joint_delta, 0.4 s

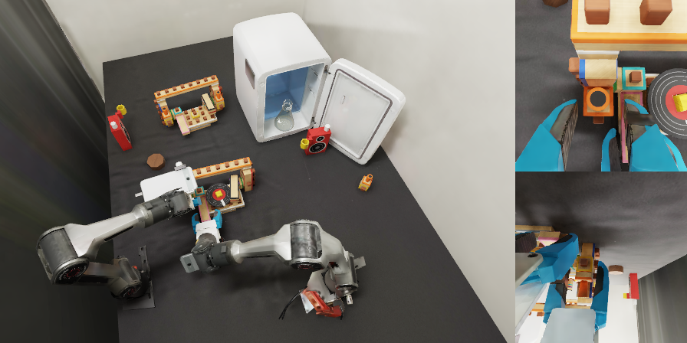R joints 70 114 -79 -47 58 56, 221 105 38, 63 15 -77, -24 97 0, 55. L joints 20 79 -50 31 58 52, 252 165 73, 47 11 -88, 25 -97 1, 54. Camera -191 -45 1030, 51 -3 -86, -3 -100 1

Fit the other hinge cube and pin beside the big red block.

R502498503501494497501 L498505500514502491501
